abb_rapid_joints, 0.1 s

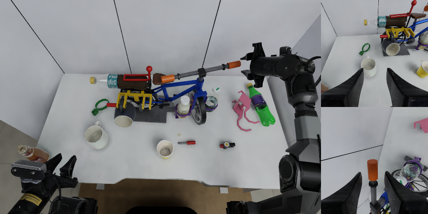R joints -4 98 -100 18 55 64, 471 -298 337, 68 19 -70, -68 -19 -71, 40. L joints -8 9 -34 1 58 -1, 127 292 292, 86 -11 -49, -12 -99 1, 40. Camera 1 -6 850, 49 2 -87, 3 -100 -1
T_ROB_R: MoveAbsJ [-4.3,97.8,-100.0,17.8,54.8,64.3], vmax, fine, tool0;
T_ROB_R: g_MoveTo 39.6;
T_ROB_L: MoveAbsJ [-7.8,9.2,-34.4,0.5,57.5,-0.8], vmax, fine, tool0;
T_ROB_L: g_MoveTo 39.8;

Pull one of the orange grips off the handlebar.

T_ROB_R: MoveAbsJ [-4.4,97.9,-100.1,18.2,54.7,63.4], vmax, fine, tool0;
T_ROB_R: g_MoveTo 39.0;
T_ROB_L: g_MoveTo 39.7;
